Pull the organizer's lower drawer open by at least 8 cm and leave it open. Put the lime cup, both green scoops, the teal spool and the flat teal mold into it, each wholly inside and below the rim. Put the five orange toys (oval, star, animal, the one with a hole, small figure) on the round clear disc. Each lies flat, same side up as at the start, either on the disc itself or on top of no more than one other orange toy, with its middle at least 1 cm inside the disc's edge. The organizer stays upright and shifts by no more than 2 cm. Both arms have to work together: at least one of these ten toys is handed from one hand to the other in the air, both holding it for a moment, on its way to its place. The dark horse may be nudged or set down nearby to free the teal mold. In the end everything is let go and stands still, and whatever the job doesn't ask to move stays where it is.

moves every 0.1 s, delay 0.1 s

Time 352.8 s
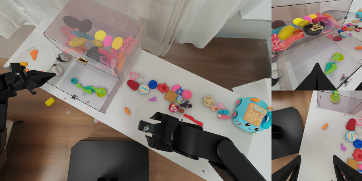C577 R513619245453587513525499597061e591572186 L412627300580537547552497414000e352627208

R498499498 L438510535497476501500
R498499498 L439510533497475502500
R499500498 L441510532497475502500
L454513523498476501500
L462517517498475501500
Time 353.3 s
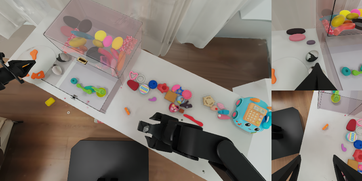C577 R512618245452587512525500597061e591572186 L383632316551542575583497444000e350627206

L477522508499475501500
L492532499498477500500
L502532497499478499500
L498529499499477500500
L498527502500481500500
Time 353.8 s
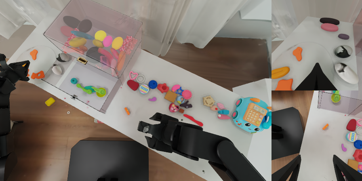C577 R512618245452587512525500597061e591572186 L367646321505547588600501494000e359635202

L499529504500484500500
L500536508498490499500
L503543511497496498500
L501538510497498499500
L503528510
